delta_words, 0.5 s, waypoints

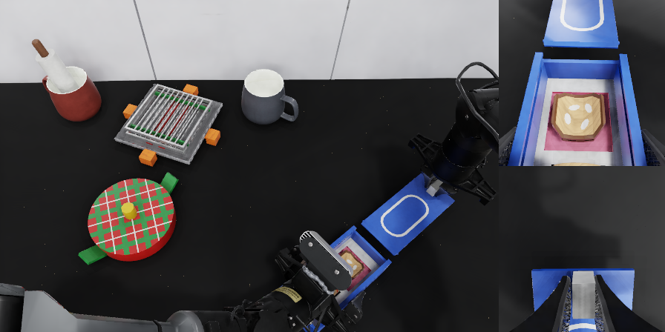R 324 568 340, 13 99 11, 62 0 -78, 14. L 136 587 190, 64 57 51, 62 0 -78, 80. Camera 628, 0 83 56, 100 0 0

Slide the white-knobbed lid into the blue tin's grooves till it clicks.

R left 40 down 2 away 11 tipnear 1 ccw 12 close 14 L right 0 close 8
